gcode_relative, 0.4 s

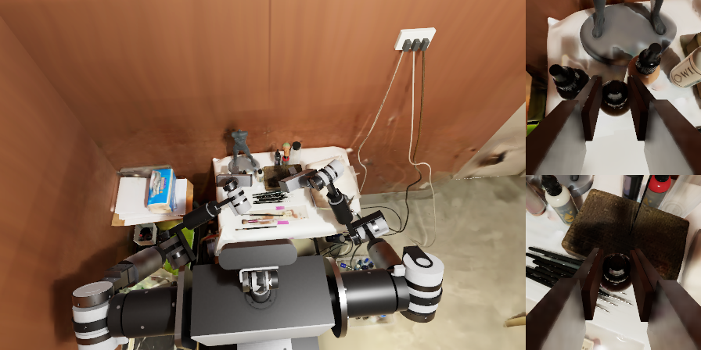R 546 -162 123, 58 21 -79, 35 -94 0, 19. L 591 63 92, 61 -5 -79, -8 -100 0, 19. Camera -163 -2 1285, 53 -4 -84, -8 -100 -1

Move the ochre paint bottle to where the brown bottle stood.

T1 G91 G1 X0.0 Y0.0 Z0.0 A0.0 B0.0 C0.0 S6.2
T2 G91 G1 X18.8 Y1.7 Z-8.2 A0.0 B0.0 C0.0 S31.9
